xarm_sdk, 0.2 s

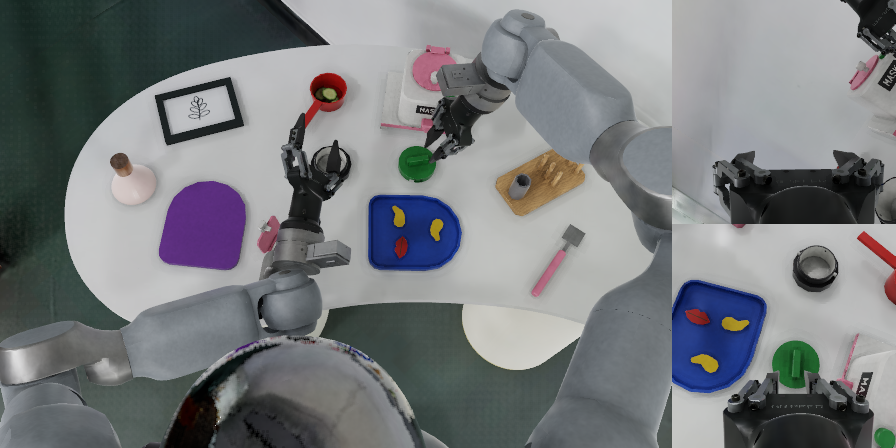R 602 -166 64, -6 30 -95, 96 27 3, 30. L 584 29 166, 99 -12 6, -1 -55 -84, 95. Camera 2 -20 1143, 39 2 -92, 4 -100 0
right.set_servo_cartesian([602.2, -165.5, 63.7, 178.2, -18.0, 106.2])
right.set_gripper_position(248)
left.set_servo_cartesian([583.8, 28.8, 166.0, -85.8, -32.9, -98.9])
left.set_gripper_position(794)

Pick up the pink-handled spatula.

right.set_servo_cartesian([589.3, -174.5, 72.3, 177.3, -14.9, 109.4])
right.set_gripper_position(250)
left.set_servo_cartesian([580.7, 30.1, 179.8, -80.5, -24.5, -102.0])
left.set_gripper_position(798)
